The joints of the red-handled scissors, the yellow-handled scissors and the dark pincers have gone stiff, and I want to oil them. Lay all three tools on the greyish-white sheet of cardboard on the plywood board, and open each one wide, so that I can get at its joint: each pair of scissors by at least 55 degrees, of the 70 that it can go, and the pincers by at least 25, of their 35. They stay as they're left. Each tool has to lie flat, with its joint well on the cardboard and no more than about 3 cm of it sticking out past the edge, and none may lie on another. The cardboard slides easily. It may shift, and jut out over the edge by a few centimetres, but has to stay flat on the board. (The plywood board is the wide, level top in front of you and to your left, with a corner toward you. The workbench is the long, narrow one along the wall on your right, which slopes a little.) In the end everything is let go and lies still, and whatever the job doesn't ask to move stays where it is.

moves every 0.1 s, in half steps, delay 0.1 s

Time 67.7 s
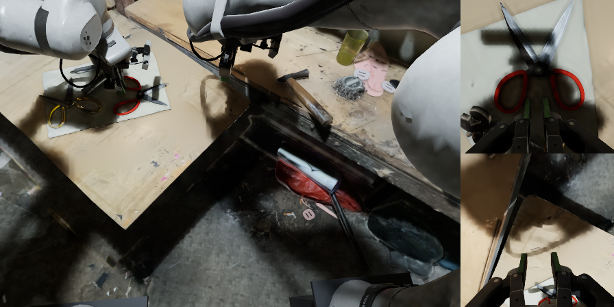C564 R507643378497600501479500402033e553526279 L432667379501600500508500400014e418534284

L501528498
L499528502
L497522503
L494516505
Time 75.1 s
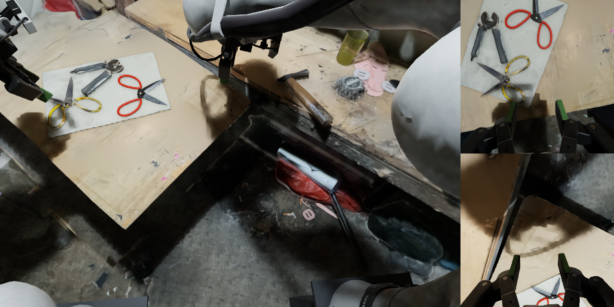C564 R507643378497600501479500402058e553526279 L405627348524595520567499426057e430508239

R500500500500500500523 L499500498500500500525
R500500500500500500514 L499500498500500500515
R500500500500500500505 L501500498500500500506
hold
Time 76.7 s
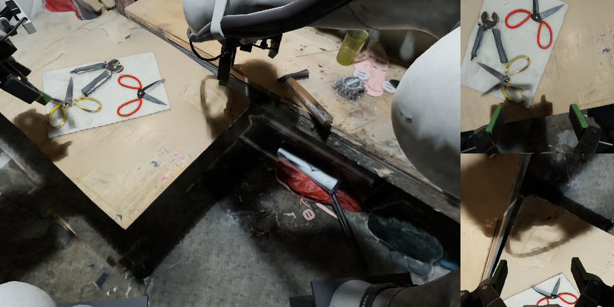C564 R507643378497600501479500402085e553526279 L405627348524595520567499426086e430508239

done
